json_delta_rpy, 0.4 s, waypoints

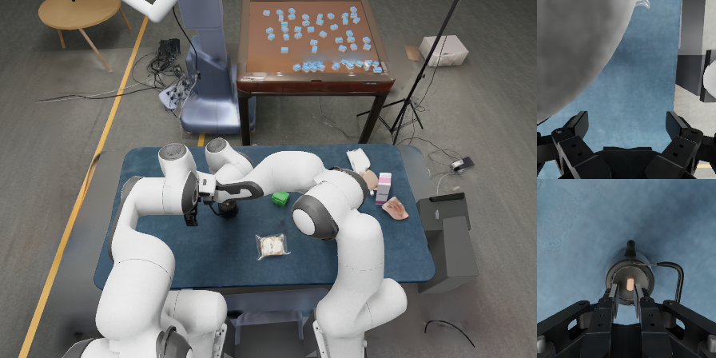R 485 165 137, -1 0 -100, -63 77 1, 18. L 324 244 311, -2 1 -100, -100 2 2, 85. Camera -159 11 1263, 54 -1 -84, -2 -100 0

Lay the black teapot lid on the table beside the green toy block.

{"right": {"position": {"x": 2.8, "y": 12.5, "z": -51.8}, "rotation": {"roll": 0.0, "pitch": -0.3, "yaw": -6.8}, "grip": 0.22}}
